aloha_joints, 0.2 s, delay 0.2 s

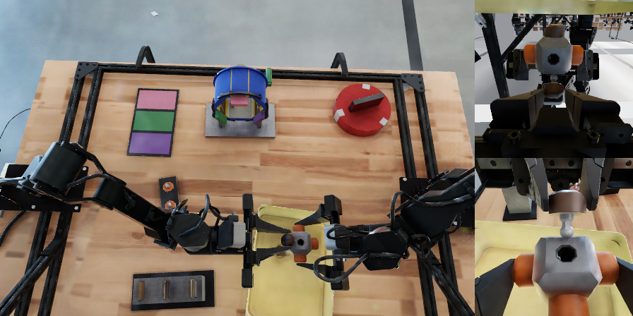R joints 34 77 28 14 28 18, -128 -131 123, -2 85 -52, 100 2 1, 76. L joints -19 128 62 72 -21 2, -128 -93 164, 3 -100 7, 100 3 -1, 24. Camera -232 -10 863, 37 3 -93, 4 -100 -1
[-0.329, 2.241, 1.077, 1.254, -0.365, 0.031, 0.30, 0.602, 1.353, 0.487, 0.236, 0.491, 0.314, 0.95]

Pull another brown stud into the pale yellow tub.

[-0.330, 2.268, 1.072, 1.311, -0.363, 0.042, 0.00, 0.663, 1.289, 0.360, 0.473, 0.590, 0.252, 0.44]
